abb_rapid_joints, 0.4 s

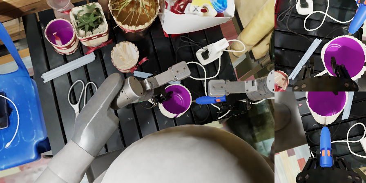R joints 42 84 -100 -113 28 10 19, 202 -267 127, 13 44 -89, 95 -30 -2, 25. L joints -18 10 59 -86 16 47 -45, 290 -122 110, 5 -53 -85, -99 -10 0, 38. Camera 125 27 1267, 15 -5 -99, -32 -95 0
T_ROB_R: MoveAbsJ [41.7,84.3,-100.1,-112.7,28.5,10.1,18.7], vmax, fine, tool0;
T_ROB_R: g_MoveTo 25.0;
T_ROB_L: MoveAbsJ [-17.7,10.2,58.7,-86.3,15.6,46.9,-44.8], vmax, fine, tool0;
T_ROB_L: g_MoveTo 37.5;

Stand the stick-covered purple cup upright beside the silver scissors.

T_ROB_R: g_MoveTo 0.0;
T_ROB_L: MoveAbsJ [-17.5,8.6,59.1,-83.4,15.8,45.4,-43.7], vmax, fine, tool0;
T_ROB_L: g_MoveTo 38.0;
